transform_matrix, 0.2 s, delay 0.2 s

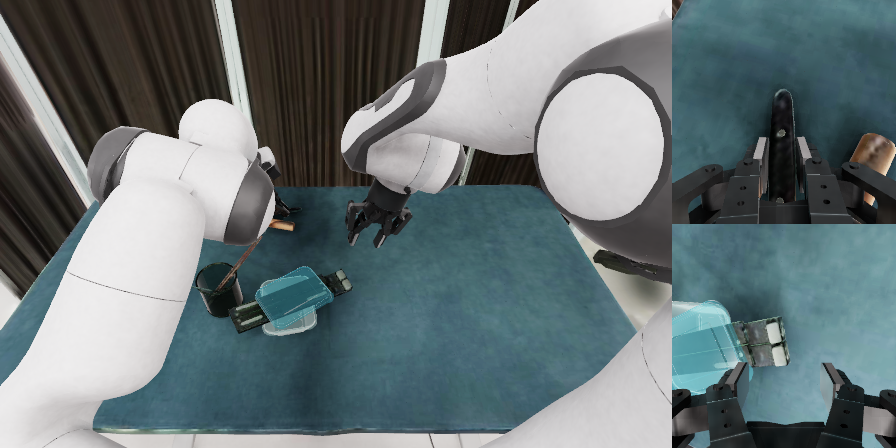R 474 -77 175, -6 32 -95, 19 -93 -32, 50. L 744 138 23, 15 -47 -87, -95 -31 0, 18. Camera -81 -11 752, 72 0 -69, -1 -100 -1
right matrix: 0.981 0.186 -0.063 0.474 0.196 -0.929 0.315 -0.077 0.000 -0.321 -0.947 0.175; gripper: 0.050
left matrix: 0.270 -0.951 0.150 0.744 -0.825 -0.309 -0.473 0.138 0.496 0.004 -0.868 0.023; gripper: 0.018

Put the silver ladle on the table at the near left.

right matrix: 0.980 0.186 -0.064 0.474 0.197 -0.928 0.316 -0.077 -0.001 -0.322 -0.947 0.175
left matrix: 0.269 -0.951 0.153 0.744 -0.824 -0.309 -0.474 0.138 0.498 0.002 -0.867 0.034; gripper: 0.000
